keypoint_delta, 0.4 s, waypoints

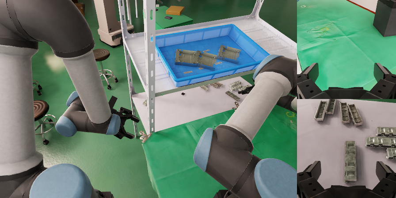R 663 808 970, -37 69 62, 87 2 50, 84. L -71 622 494, 87 47 -17, -20 0 -98, 85. Camera 798, -1 67 74, 100 2 0

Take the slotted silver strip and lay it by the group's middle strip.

R517471469498496507507493508 L500500500500500500500499500
